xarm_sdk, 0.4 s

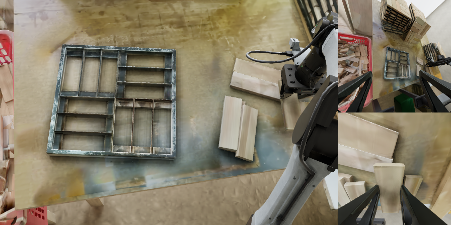R 385 -397 52, -7 3 -100, -4 -100 -3, 43. L 279 309 353, 70 -35 -62, 1 -87 50, 98. Camera -2 4 852, 38 -9 -92, -3 -100 8
right.set_servo_cartesian([384.6, -396.9, 52.4, -178.5, 4.3, -2.1])
right.set_gripper_position(375)
left.set_servo_cartesian([279.4, 309.0, 353.1, 141.3, -37.4, 26.6])
left.set_gripper_position(850)

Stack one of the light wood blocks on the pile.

right.set_servo_cartesian([360.0, -433.2, 69.8, -179.8, 1.4, -1.1])
right.set_gripper_position(0)
left.set_servo_cartesian([279.4, 308.9, 353.1, 141.2, -37.5, 26.5])
